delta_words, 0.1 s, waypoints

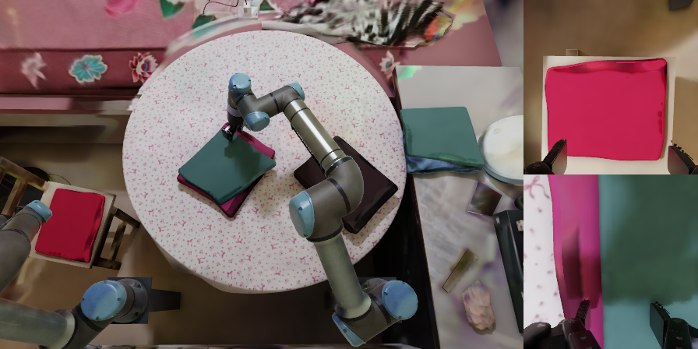R -80 1282 641, -11 99 -13, -64 -17 -75, 56. L -862 1352 267, 4 99 16, -18 16 -97, 88. Camera 1355, 2 94 34, 100 -2 0

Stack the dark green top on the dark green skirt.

R up 1 near 1 tipaway 0 close 49 L up 1 tipaway 0
